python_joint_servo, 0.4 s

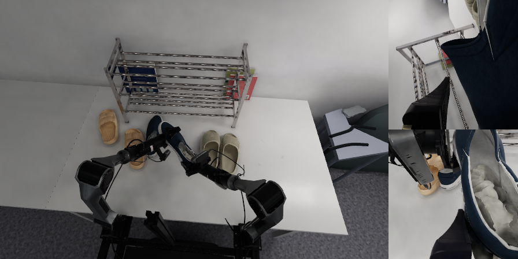R joints 38 94 -32 -22 -32 27, 288 -9 113, 55 71 -45, 70 -68 -22, 69. L joints -14 100 -45 48 -48 76, 395 67 167, 63 -74 -23, 5 33 -94, 99. Camera -134 -47 1042, 54 2 -84, 6 -100 2
right.servo_j([0.662, 1.638, -0.566, -0.383, -0.552, 0.469])
right.gripper.move(0.069)
left.servo_j([-0.250, 1.751, -0.781, 0.841, -0.829, 1.334])
left.gripper.move(0.099)

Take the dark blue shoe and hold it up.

right.gripper.move(0.028)
left.servo_j([-0.143, 1.625, -0.653, 0.957, -0.881, 1.279])
left.gripper.move(0.100)
